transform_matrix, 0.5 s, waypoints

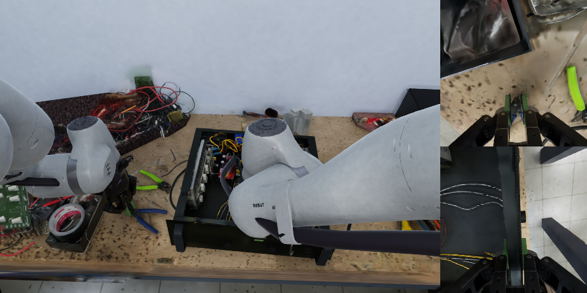R 351 -60 115, -9 -4 -100, -99 8 8, 18. L 463 327 23, -4 -7 -100, 94 -34 -1, 18. Camera -25 8 833, 68 5 -73, 5 -100 -2
right matrix: -0.075 -0.994 -0.086 0.351 -0.996 0.079 -0.038 -0.060 0.045 0.082 -0.996 0.115; gripper: 0.018
left matrix: 0.341 0.939 -0.042 0.463 0.936 -0.344 -0.073 0.327 -0.083 -0.015 -0.996 0.023; gripper: 0.018

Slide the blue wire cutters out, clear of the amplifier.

right matrix: -0.081 -0.994 -0.075 0.361 -0.997 0.082 -0.012 -0.055 0.018 0.073 -0.997 0.142; gripper: 0.000
left matrix: 0.338 0.940 -0.037 0.467 0.936 -0.340 -0.087 0.335 -0.094 -0.006 -0.996 0.018; gripper: 0.000
